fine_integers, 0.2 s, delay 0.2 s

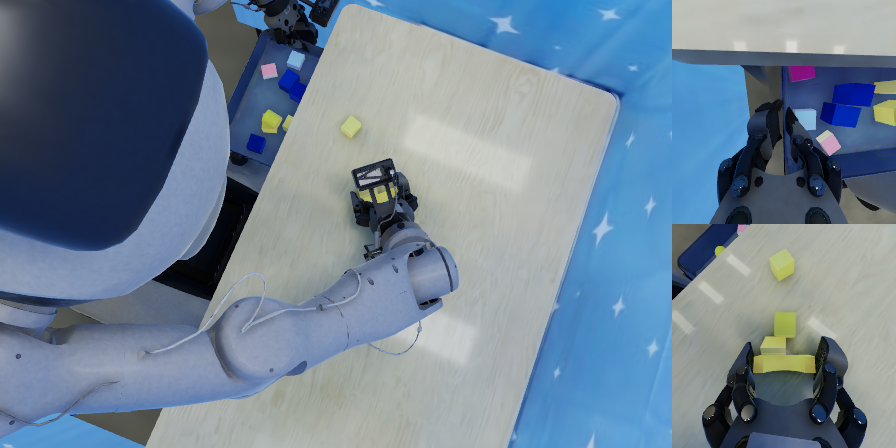R 281 192 22, -50 57 -65, 75 66 -1, 84. L 29 434 -63, 53 -12 -84, 0 -99 14, 2. Camera 308 -59 1103, -6 15 -99, 92 39 0
28089,19166,2229,-9616,-21066,-4337,8393,2920,43376,-6338,28940,547,8233,246

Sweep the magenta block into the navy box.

23331,22850,2468,-8832,-21209,-4081,4442,2906,43407,-6340,28940,547,8233,0
